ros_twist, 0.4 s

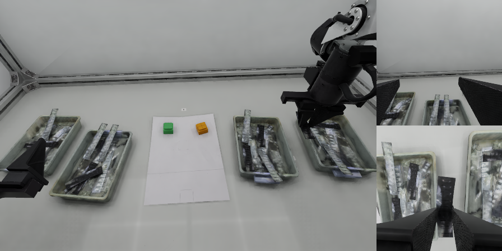R 350 -319 112, 1 0 -100, -13 -99 0, 21. L 240 284 206, 100 -5 0, -5 -100 1, 88. Camera 35 -21 456, 69 0 -73, -3 -100 -3

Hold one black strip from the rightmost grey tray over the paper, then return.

right_twist: {linear: {x: -0.001, y: -0.138, z: -0.021}, angular: {x: 0.00, y: 0.01, z: -0.01}}
right_gripper: {position: 0.010}
left_twist: {linear: {x: 0.000, y: 0.000, z: 0.000}, angular: {x: 0.00, y: 0.00, z: 0.00}}
left_gripper: {position: 0.088}
